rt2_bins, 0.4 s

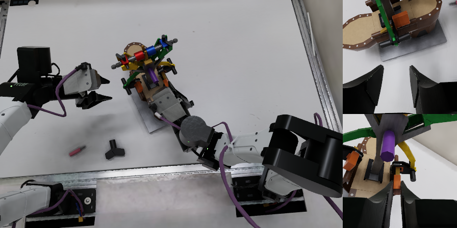R 287 -31 151, 94 34 2, 31 -87 39, 11. L 290 139 147, 21 -87 -45, -97 -13 -21, 44. Camera -30 -28 804, 33 -1 -94, -7 -100 -1

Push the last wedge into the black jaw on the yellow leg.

0 127 126 124 125 129 127 255 128 128 128 128 128 128 125
